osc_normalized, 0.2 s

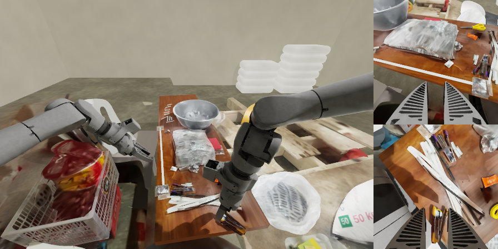R 323 -100 57, 7 9 -99, 85 -53 1, 52. L 564 203 85, 24 -52 -82, -91 -42 0, 39. Base. Camera 37 24 601, 84 -1 -54, -1 -100 0

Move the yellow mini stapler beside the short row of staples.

[-0.030, -0.069, -0.002, 0.009, -0.001, -0.070, 0.11, 0.000, 0.000, 0.000, 0.000, 0.000, 0.000, 0.33, 0.000, 0.000, 0.000]
